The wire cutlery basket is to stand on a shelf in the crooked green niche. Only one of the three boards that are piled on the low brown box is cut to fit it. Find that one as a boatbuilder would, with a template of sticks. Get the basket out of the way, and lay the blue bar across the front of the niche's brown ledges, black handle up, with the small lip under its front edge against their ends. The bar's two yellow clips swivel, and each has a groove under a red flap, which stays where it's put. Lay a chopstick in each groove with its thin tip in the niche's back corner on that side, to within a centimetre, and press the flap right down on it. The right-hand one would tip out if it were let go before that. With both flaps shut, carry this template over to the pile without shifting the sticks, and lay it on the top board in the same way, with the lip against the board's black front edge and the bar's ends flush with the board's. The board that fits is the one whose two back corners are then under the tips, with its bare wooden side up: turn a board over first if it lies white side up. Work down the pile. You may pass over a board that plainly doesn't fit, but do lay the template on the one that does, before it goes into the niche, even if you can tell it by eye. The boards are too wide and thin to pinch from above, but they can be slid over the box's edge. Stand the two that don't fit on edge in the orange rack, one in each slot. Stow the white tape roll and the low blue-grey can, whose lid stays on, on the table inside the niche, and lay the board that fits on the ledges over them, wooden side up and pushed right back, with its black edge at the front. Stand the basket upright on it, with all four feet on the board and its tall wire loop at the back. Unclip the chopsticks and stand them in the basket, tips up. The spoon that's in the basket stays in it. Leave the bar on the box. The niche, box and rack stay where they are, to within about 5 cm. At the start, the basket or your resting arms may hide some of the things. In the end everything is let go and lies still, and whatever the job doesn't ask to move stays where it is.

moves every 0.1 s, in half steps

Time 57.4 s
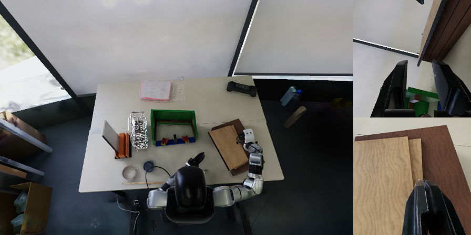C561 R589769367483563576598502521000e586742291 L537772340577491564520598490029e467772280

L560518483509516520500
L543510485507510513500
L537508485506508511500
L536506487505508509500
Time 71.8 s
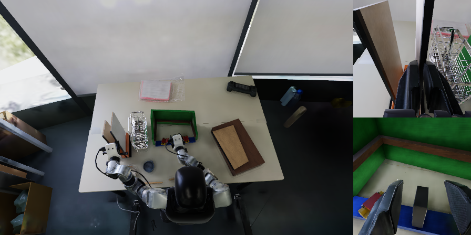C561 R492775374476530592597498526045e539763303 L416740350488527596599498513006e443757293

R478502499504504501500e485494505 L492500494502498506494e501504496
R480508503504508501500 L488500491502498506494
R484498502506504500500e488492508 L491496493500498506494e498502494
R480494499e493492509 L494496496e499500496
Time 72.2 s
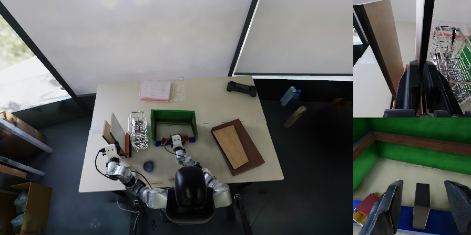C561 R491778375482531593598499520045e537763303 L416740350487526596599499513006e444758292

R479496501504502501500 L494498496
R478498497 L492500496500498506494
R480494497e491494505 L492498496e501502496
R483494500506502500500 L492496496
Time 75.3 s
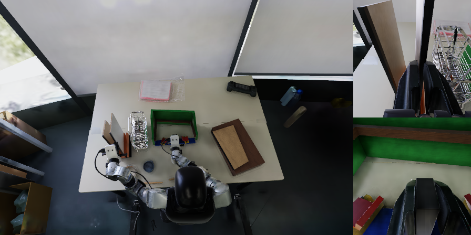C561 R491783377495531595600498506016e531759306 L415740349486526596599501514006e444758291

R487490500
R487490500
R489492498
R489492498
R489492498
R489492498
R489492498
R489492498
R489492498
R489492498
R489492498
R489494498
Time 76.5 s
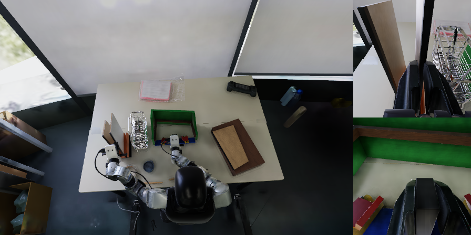C561 R491783377495530595600497506016e530759306 L415740349486526596599501514006e444758291

R489494500
R491494499
R491494499
R491494499
R491494499
R491494499
R491494499
R491494499
R491496499
R493496498
R494496500
R494496500
R496496499
R496496499
R494496500
R496496499
R496496499
R494496500
R496496499
R496496499
R500486494 L505504507499502496494
R505474485 L509508514497506492494
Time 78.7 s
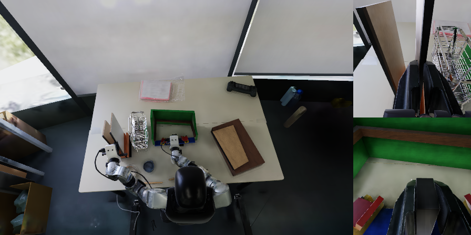C561 R490782377493529595600497508016e531759306 L415740350487526596599500513006e444758292

R510470469 L508508510498504494494
R511480477e523512492 L506506504e501500502
R513486470 L503504501
R514488461 L503514501
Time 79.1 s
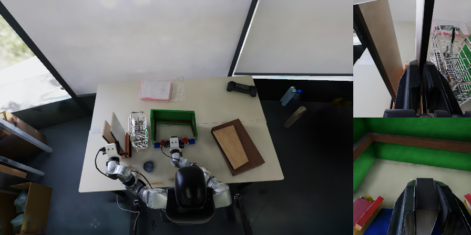C561 R489777371490528595599498511016e535762304 L416741351488527596599499512006e444758292

R516484450 L502524499
R531468468506508498490 L501528497
R536456483511508496490 L499528496
R531444493514508497490 L499528498499500498494
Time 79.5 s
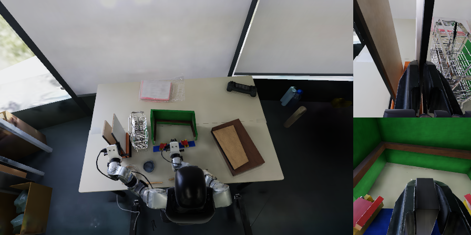C561 R489770364487523596599499514016e539764302 L416745351488527596599499513006e447760291

R527448499512508498490 L497528499
R529458504511508496490 L497524499501500496494
R529472517508510497490 L497526497
R528482524503510497490 L497524497501502496494
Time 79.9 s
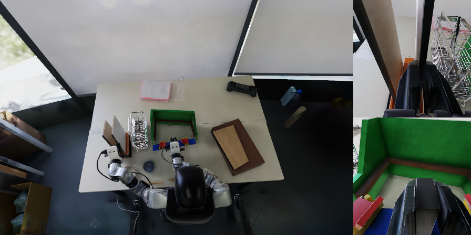C561 R490761363485515598599498515016e540763303 L415750350488526596599497513006e449762291

R527488529499512498490 L497524499501502496494
R528494526499512496490 L497518499
R528504520497512497490 L499518498499500496494
R529508515497512497490 L499518498
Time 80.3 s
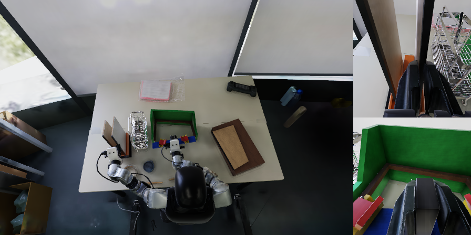C561 R489759365485514598599497515016e539762305 L414752350489527596599495512006e450763290

R529512515497512497490 L499520498500500494494
R528510513497512497490 L497522499
R528510513497512499490 L499518498
R528510513497512499490 L501514497
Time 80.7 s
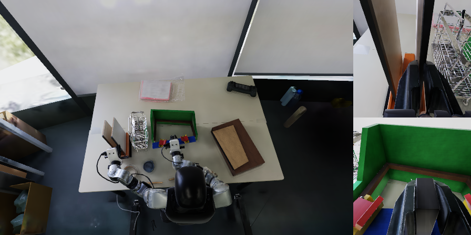C561 R489759365485515598599497516016e539762305 L414754350490526596599494512006e451764290

R529508515497512499490 L501512497
R529508515497512499490 L502510499
R531510515497512497490 L502510499
R530510513497512497490 L501510497
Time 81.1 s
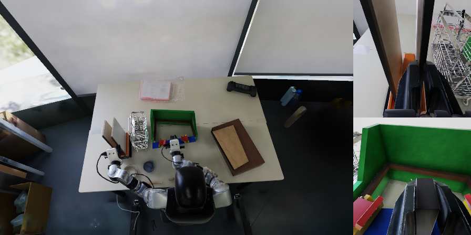C561 R489759365485515598599497516016e539762305 L414754350490525596599494512006e451764290

R530510513497512497490 L501510497
R528508513499512498490 L502510499
R528508513499512498490 L502510499
R528508513499514498490 L501512497
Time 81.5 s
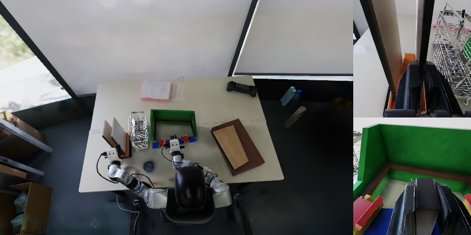C561 R489759365484515598599498516016e539762305 L414754350490525596599494512006e451764290

R530508513499514496490 L501510497
R530508513499514496490 L501510497
R528508513499512498490 L501510497
R528506513499512498490 L502510499
R528506513499512498490 L501510497497500497524
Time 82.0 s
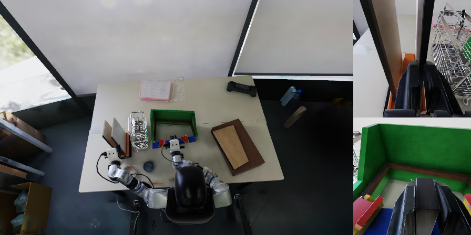C561 R489759365485515598599498516016e539762305 L414754350490526596599494512009e451764290

R530508513499512496490 L501510497497500497524
R530508513499512496490 L502508499497500497517
R530508513499512496490 L502506499
R528506513499512498490 L502506499
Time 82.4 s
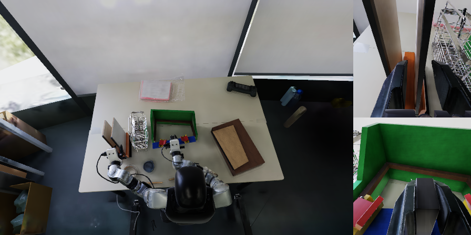C561 R490759366485515598599497516016e539762305 L414755350490526596599493512029e451764289

R528506513499514498490 L502504499
R523506511497512499490 L502504499
R520506510497510499490 L504496469
R520506510499508498490 L506488440
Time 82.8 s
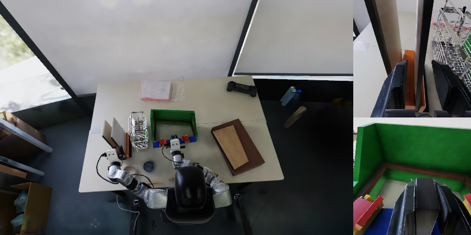C561 R490759366487515598599497514016e539762305 L414755347490528596599493513029e451765288

R518506508499508498490 L508488450
R518506508499508498490 L517486458503502503500
R518506508499508498490 L526490455503504503500
R518506508499508498490 L548500462503506509500
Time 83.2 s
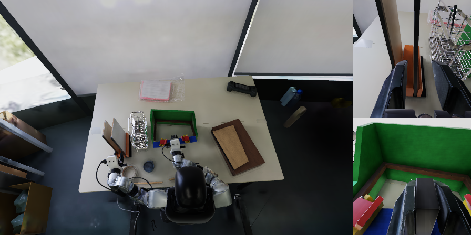C561 R491759366487515598599497514016e540762305 L417753339490526596599495511029e452766282

R518506508499508498490 L557506482506508511500
R518506508499508498490 L557508494505508513500
R518504508499508498490 L547506500503506514500e533516473
R518504508499508498490 L539508501502506512500e527512475
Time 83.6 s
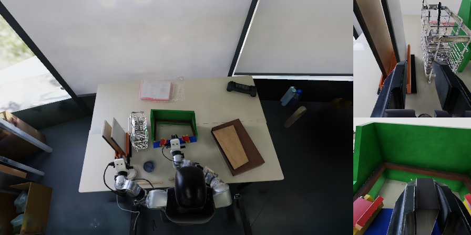C561 R491759366487515598599497514016e540762305 L426754337492523597600501508029e458770279

R515504507500506500490 L535506502503506508500
R515504505500506500490 L529506503502504506500
R513504506500506500490 L523506500499504504500
R513504506499506498490 L518508498499504504500
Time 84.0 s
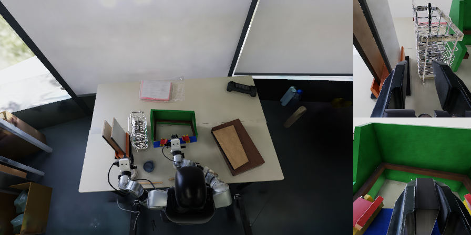C561 R491759366487515598599497513016e540762305 L430754338494521598600505505029e462771277

R513504506499506498490 L518508498
R512504504 L518510498499502504500
R512504504 L516508498
R512504504 L508508497
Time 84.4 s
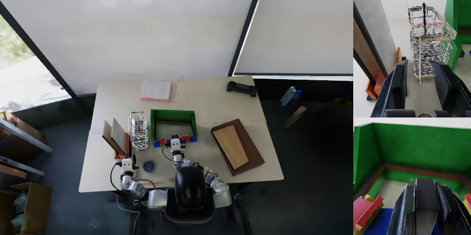C561 R491759366488515598599497513016e540762305 L433755338495520598600507503029e464772276

R512504504 L503506497
R512504504 L501506497
R510504505 L501508497
R508502504 L501508496
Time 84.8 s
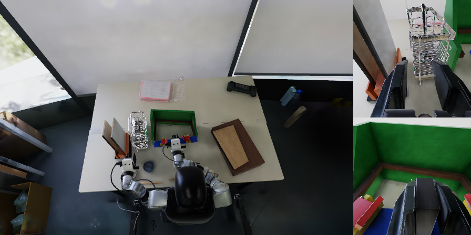C561 R492760367489515598599497512016e540762305 L433755338495520598600508503029e464772276

R505502502 L501506496
R503502503 L501506496
R503502503 L501508497
L501508497
L501508497
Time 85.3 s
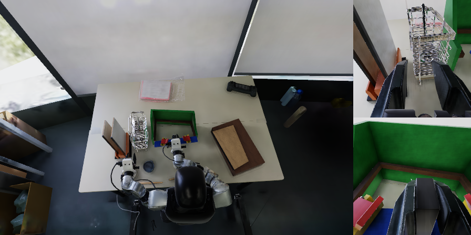C561 R493760367490516598599496511016e540762305 L433755338495520598600508503029e465772276

L501508496
L501508496
L501508496
L501508497
L501508497
L501504497
L501504497
R498510505499500503490 L501504497
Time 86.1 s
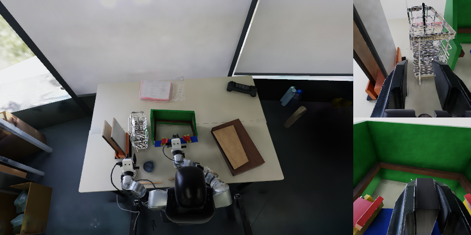C561 R493760367490516598599496511016e540762305 L433755338495520598600508503029e465772276

R494522513496502508490 L501504497
R492524520496502508490 L499506498
R491522522498502507490 L499506498
R496512525 L499506498
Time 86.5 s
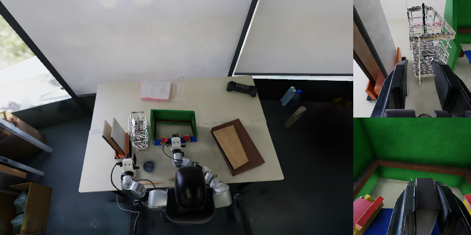C561 R492765371492518598600500509016e538762305 L433755338495520598600508503029e465772276

R494504525 L499506498
R492500526 L499506498
R494500525 L501506497
R495500517 L501506497
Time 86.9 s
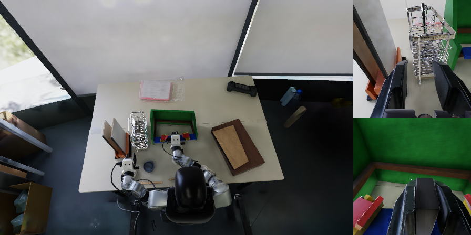C561 R492766375492517598600500508016e537760307 L433755338495520598600508503029e465772276

R497500514 L499506498
R497500514 L499504498
R496500512 L499504498
R497500514 L501504497
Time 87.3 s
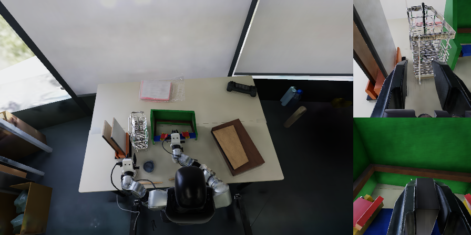C561 R491766377492517598600500509016e536759308 L433755338495520598600508503029e465772275

R497502516 L501504497
R498502511 L499504498
R499500504 L499504498
L499504498
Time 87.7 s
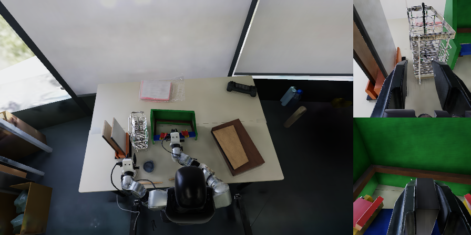C561 R491766379491516598600500509016e535759308 L433755338495520598600508503029e465772275

L501504497
L501504497
L499504498
L499504498
L499506498
L502506499
L502506499
L501506497
L499504498
L499504498
R503500501498500501525 L499504498
R503500501498500501525 L499504498
R500504500497500499518 L499504498
R496514495495498498500 L499504498
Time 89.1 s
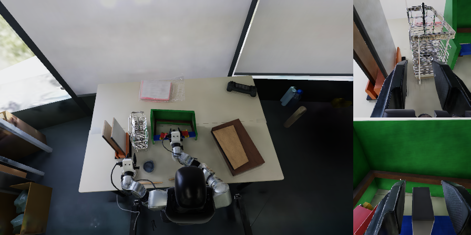C561 R491764380491514599600502508039e535759308 L434755338495520598600508503029e465772275

R496514495494498496500 L499504498
R496516495494498496500 L499504498
R496516495496498495500
R501504466494498496500
R502494440495498498500
R497492437495496498500
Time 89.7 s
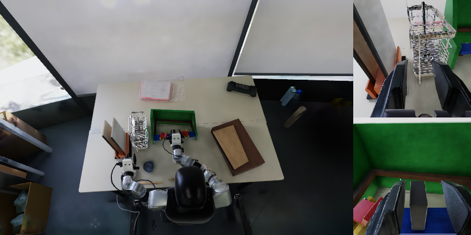C561 R492762374492514599600503508039e537760307 L433755338495520598600507503029e465772275

R499490437497496492500
R505492432498496488500
R513504448500494477500
R518516472502492465500
